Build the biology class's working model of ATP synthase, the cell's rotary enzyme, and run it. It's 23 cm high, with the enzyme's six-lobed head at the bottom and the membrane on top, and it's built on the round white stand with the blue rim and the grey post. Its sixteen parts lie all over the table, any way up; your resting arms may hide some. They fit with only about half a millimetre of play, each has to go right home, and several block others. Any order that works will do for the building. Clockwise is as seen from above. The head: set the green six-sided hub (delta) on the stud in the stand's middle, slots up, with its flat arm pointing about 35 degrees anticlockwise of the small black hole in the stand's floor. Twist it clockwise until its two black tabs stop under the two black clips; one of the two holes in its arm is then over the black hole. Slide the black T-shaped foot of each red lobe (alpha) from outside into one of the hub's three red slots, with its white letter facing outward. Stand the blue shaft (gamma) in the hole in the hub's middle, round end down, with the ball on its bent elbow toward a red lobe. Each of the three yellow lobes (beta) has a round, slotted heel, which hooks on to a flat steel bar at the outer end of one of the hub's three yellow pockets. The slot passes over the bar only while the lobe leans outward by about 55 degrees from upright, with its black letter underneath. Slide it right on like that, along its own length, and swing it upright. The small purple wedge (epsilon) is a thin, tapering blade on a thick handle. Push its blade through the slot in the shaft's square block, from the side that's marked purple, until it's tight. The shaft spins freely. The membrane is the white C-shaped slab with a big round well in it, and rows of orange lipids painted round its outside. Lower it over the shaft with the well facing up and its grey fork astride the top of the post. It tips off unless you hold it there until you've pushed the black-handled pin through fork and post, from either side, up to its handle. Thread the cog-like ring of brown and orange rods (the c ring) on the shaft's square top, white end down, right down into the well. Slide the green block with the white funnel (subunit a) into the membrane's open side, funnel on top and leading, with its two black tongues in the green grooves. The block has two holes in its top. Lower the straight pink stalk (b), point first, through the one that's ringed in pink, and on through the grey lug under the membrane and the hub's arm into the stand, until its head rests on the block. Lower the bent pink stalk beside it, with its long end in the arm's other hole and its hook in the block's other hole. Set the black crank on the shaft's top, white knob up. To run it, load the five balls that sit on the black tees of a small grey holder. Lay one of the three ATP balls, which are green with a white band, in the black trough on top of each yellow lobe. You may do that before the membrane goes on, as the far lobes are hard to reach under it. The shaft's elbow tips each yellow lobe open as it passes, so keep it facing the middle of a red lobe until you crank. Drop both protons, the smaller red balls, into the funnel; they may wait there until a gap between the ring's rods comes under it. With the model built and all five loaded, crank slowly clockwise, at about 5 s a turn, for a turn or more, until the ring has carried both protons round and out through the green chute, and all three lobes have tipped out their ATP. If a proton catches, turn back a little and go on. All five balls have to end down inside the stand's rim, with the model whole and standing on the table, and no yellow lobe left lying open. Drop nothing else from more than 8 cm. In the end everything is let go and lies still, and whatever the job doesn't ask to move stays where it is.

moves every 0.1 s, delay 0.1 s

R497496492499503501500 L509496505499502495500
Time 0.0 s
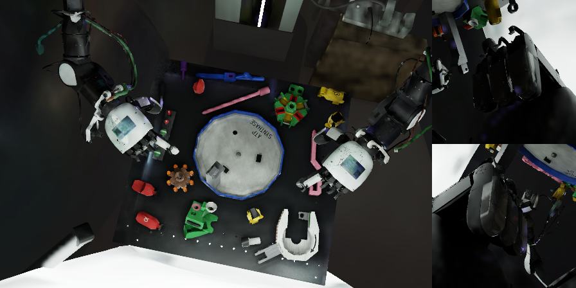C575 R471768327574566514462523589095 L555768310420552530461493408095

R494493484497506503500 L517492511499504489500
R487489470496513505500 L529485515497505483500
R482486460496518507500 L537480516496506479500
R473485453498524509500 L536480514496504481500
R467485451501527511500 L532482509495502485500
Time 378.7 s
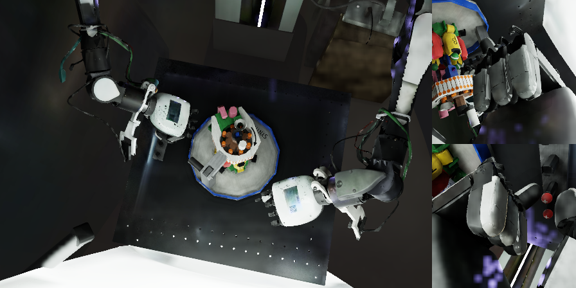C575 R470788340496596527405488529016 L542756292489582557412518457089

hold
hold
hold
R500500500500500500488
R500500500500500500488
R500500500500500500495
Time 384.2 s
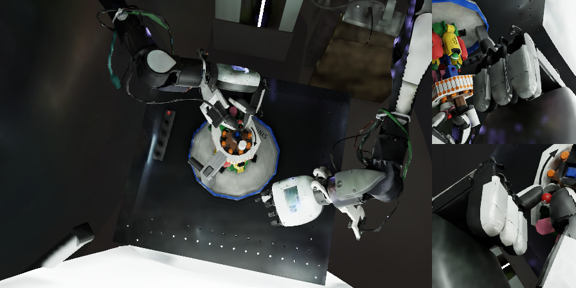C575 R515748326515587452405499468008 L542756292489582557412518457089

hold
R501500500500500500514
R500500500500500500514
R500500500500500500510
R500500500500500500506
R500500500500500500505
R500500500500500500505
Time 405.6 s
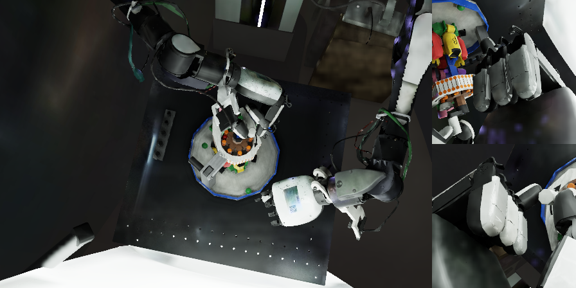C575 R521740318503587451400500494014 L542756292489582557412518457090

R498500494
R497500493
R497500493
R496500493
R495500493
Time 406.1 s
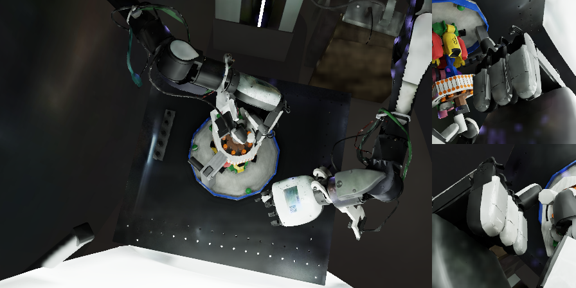C575 R520740315503587451400500495014 L542756292489582557412518457090

R495500494
R494500495
R493500495
R495501496
R494501496
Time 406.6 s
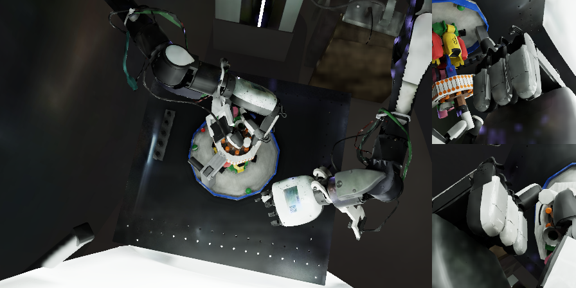C575 R517740313502587450400500495014 L542756292489582557412518457090

R493500497
R494500497
R496500498
R498500499
hold
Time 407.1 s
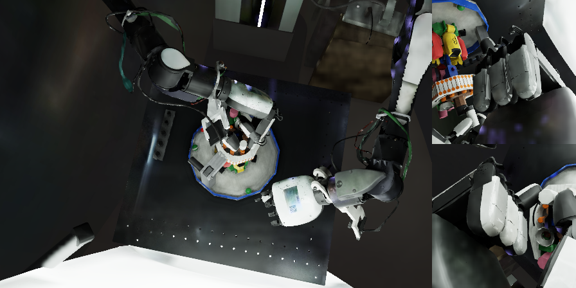C575 R516740312502587451400500495014 L542756292489582557412518457090

hold
hold
hold
hold
hold
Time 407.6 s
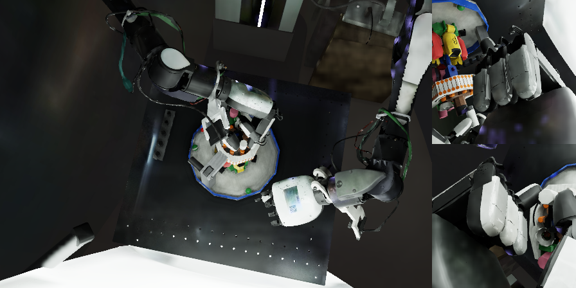C575 R516740312502587451400500494014 L542756292489582557412518457090

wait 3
R497500499
R494500499
R494500499
R493500499
R492500500
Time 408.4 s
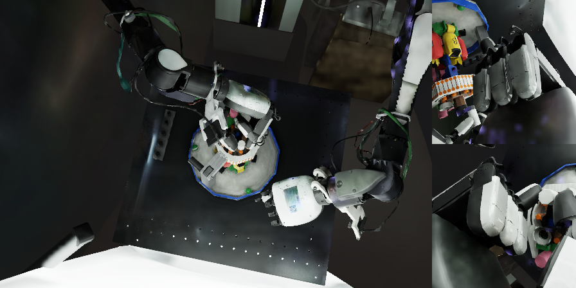C575 R515740312503587451400500494014 L542756292489582557412518457090

R492501500
R492501501
R491501501
R493500501
R493500503
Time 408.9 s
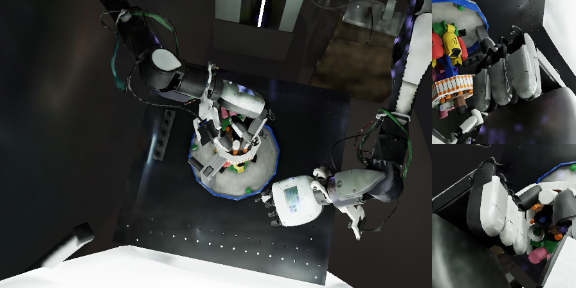C575 R512740312503587450400500494014 L542756292489582557412518457090

R492500504
R493501503
R494501504
R494500505
R495500505
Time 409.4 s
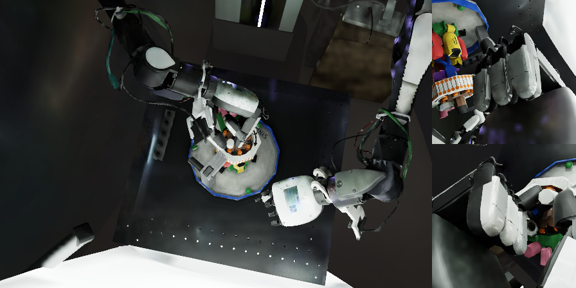C575 R509740313502587451400500495014 L542756292489582557412518457090

R495501506
R496501507
R497500506
R497500506
R497500507
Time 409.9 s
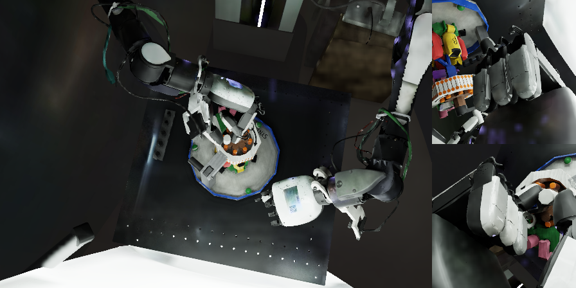C575 R507740315503587451400500495014 L542756292489582557412518457090

R497501507
R498501507
R499501508
R499500507
R500500507
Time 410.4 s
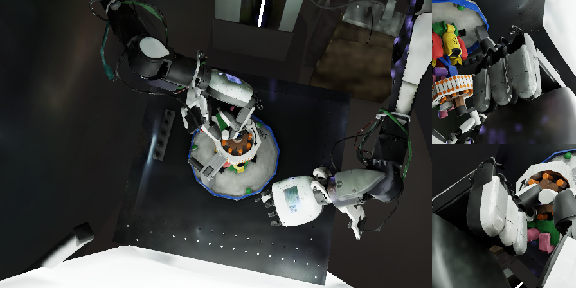C575 R507740318503587450400500495014 L542756292489582557412518457090

R501501508
R501501507
R501501505
R500500502
R501500501
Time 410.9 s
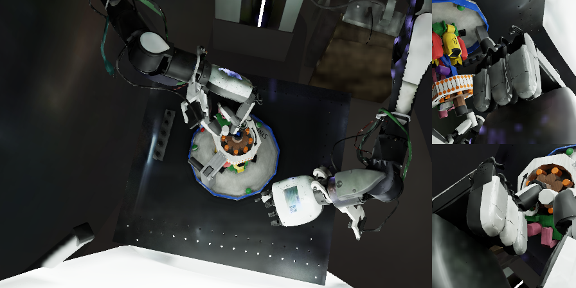C575 R507740320503587450400500495014 L542756292489582557412518457090

hold
hold
hold
hold
hold
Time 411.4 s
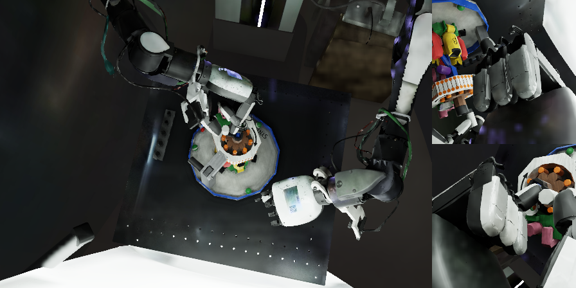C575 R507740320502587450400500495014 L542756292489582557412518457090

R500500500500500500515
R499500500500500500515
R499500500500500500512
R500500500500500500508
R500500500500500500506
R500500499500500500505
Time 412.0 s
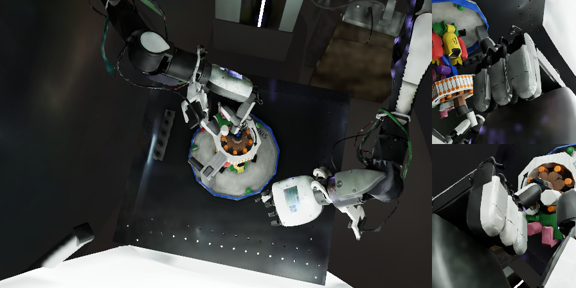C575 R507740320502587451400500495019 L542756292489582557412518457090

R500500500500500500505
R500494500500500500505
R499488500500500500505
R498478499500501499540
R496473498501502497540
R480476491507510489540
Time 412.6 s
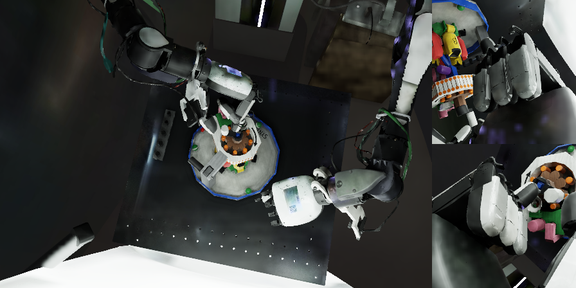C575 R506735321502588452400500496034 L542756292489582557412518457090

R464483484514518481540
R448496478520524478540
R442506477522525479532
R443518480522524482522
R446525482522523484514
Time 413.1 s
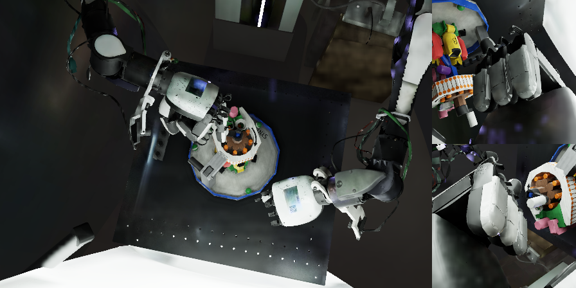C575 R490731314520595475408527528082 L542756292489582557412518457090

R457525487517518488509
R467522490512513493506
R483512495507507497505
R495505498503502499505
hold
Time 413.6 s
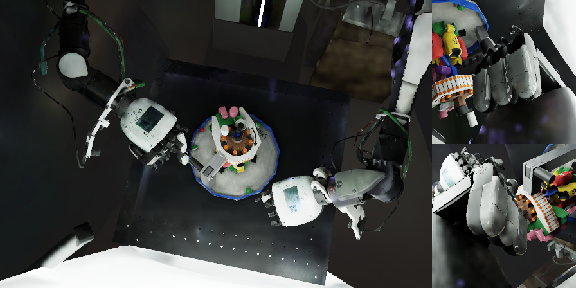C575 R474740310530595491422530555089 L542756292489582557412518457090

R503499500
hold
hold
hold
hold
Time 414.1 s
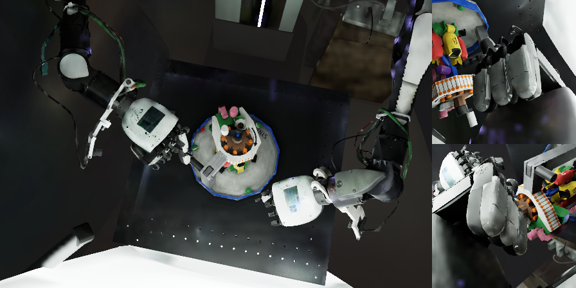C575 R474740310530595491422530554089 L542756292489582557412518457090

hold
hold
hold
hold
hold
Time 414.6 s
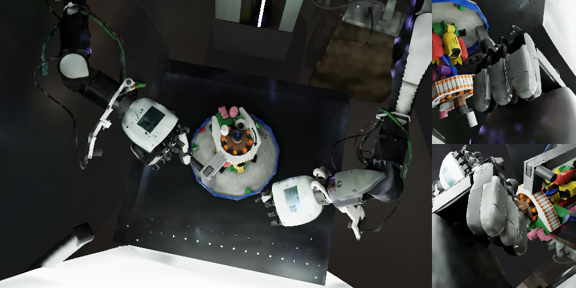C575 R475740310530595491422530554089 L542756292489582557412518457090

hold
hold
hold
hold
hold
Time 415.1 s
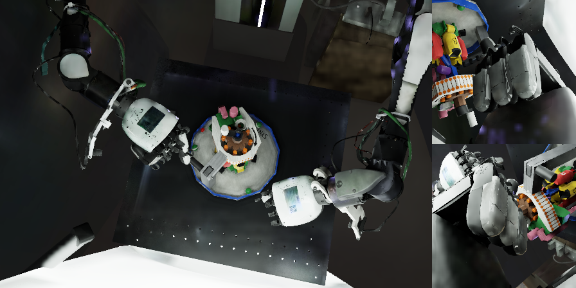C575 R475740310530595491422530554089 L542756292489582557412518457090

done
